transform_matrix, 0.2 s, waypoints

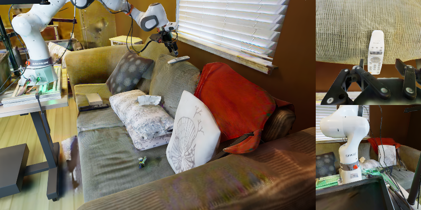R 839 -122 54, 43 2 -90, -4 100 0, 74. Camera 194 -1394 424, 33 81 -48, 92 -38 0
matrix: -0.904 -0.044 0.425 0.839 -0.041 0.999 0.017 -0.122 -0.425 -0.002 -0.905 0.054; gripper: 0.074

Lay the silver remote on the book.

matrix: -0.908 -0.011 0.418 0.857 -0.009 1.000 0.006 -0.121 -0.418 0.002 -0.908 0.045; gripper: 0.075
